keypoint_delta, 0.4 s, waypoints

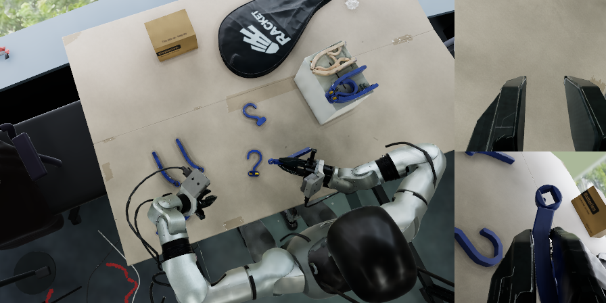R 152 836 120, -95 16 27, 8 -70 71, 10. L -43 847 35, 61 76 23, 69 -35 -64, 21. Camera 942, 0 98 18, 100 0 0

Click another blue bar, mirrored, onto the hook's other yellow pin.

R497500488510521513509542503 L475515456461533506451517515
